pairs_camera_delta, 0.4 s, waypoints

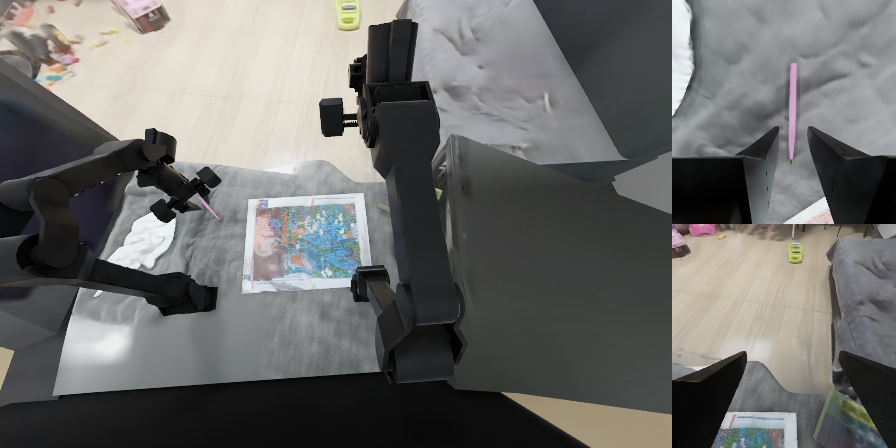R 61 -237 443, -5 -54 84, 100 -8 1, 86. L -416 -61 655, 1 33 94, 70 -68 23, 25. Camera 645, 0 -31 -95

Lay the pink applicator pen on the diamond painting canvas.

L: position x=-3 y=+2 z=+16 rotation rx=-0.1 ry=+0.1 rz=+0.2 grip=+1
